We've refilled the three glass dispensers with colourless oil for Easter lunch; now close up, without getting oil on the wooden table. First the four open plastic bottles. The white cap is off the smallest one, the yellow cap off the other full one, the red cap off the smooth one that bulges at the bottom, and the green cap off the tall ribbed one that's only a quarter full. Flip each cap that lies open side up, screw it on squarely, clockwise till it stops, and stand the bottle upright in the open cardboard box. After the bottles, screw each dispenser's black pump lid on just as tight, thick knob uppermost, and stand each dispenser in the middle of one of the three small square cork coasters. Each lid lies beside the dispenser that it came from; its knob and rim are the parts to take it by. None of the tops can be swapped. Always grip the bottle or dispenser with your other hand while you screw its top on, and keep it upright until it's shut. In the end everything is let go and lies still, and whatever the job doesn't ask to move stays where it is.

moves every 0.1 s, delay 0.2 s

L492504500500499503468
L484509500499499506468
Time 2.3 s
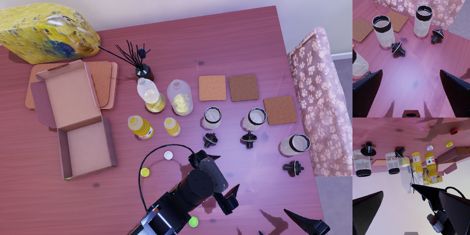C574 R548662222440547565421481442088 L523665255564566539445504583088

L473514500499499510480
L467516500499499512500
L464518499499498514500
L464519499498499514500
L464519498497500513500
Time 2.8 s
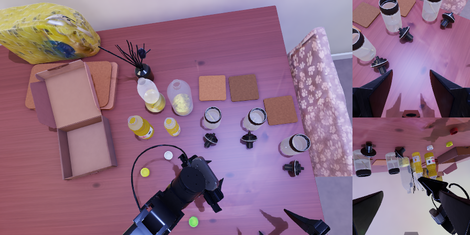C574 R548662222440547565421481442088 L513671255554574539442499582057

L464518499497500513500
L475512498498500510500
L475512498497501509500
L470514498496501510500
L464518498495501512500
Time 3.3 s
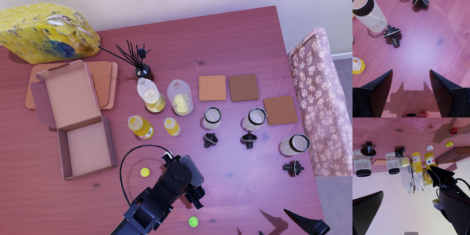C574 R548662222440547565421481442088 L497680254538586536442492581057

L474513498496501509500
L475513497495502508500
L471516498494502509500
L470517497494502510500
L468518497493502510500
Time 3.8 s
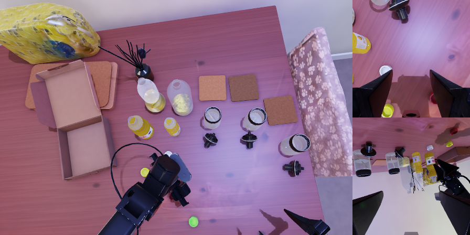C574 R548662222440547565421481442088 L482687254524593529443490581057

L467518497492503509500
L469517497492502509500
L469517496492503508500
L470517496491503508500
L470517496491503507500
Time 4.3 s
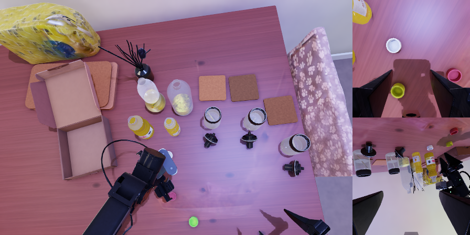C574 R548662222440547565421481442088 L468695254511598518446491583057

L482510496494503504500
L486506497495503503500
L486507497495502503500
L485508497495502503500
L487506497495502503500
